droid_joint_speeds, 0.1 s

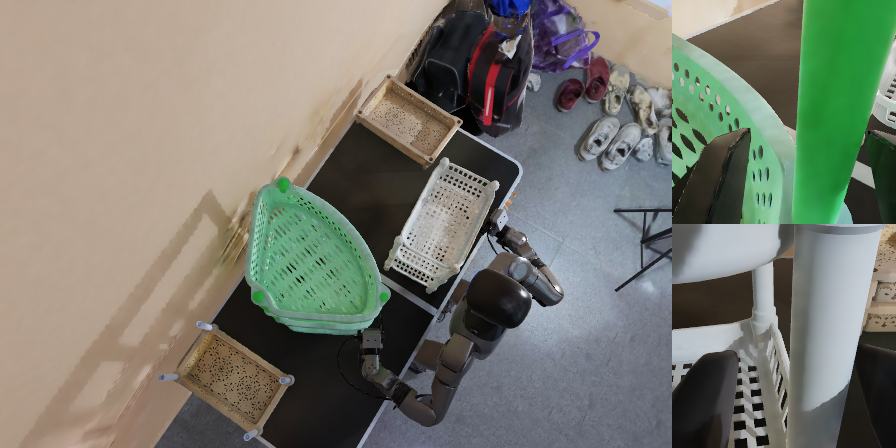R joints 44 -10 -29 -24 35 -16 31, 147 -298 139, 100 -6 -6, -6 -100 -1, 44. L joints 9 56 7 -12 -48 -2 -50, 244 152 160, 55 -82 -15, -83 -56 2, 43. Camera 240 350 1669, 15 -24 -96, -84 -54 0

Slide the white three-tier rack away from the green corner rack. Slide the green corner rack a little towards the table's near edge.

[0.01, -0.29, -0.10, 0.16, 0.17, 0.02, 0.31, 0.46, 0.40, -0.24, 0.06, -0.56, 0.12, 0.06, 0.86, 0.46]
